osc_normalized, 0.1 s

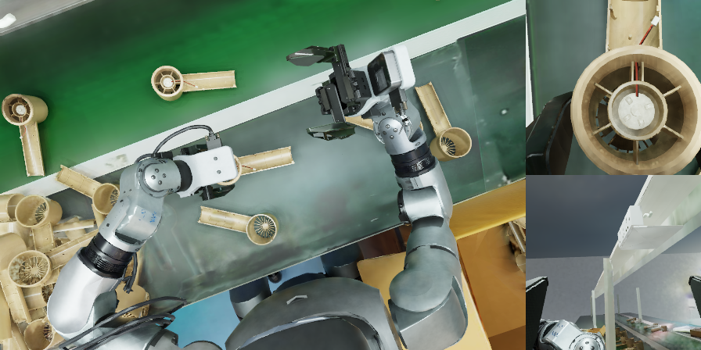R 292 -86 299, 10 74 66, 100 -7 -7, 80. L 250 48 74, -9 -57 -82, -99 11 4, 58. Camera 222 -10 699, -1 0 -100, -33 -94 0

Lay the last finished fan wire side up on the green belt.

[0.000, 0.000, 0.000, 0.000, 0.000, 0.000, -0.96, -0.001, 0.001, -0.003, 0.000, 0.000, 0.000, 0.11]
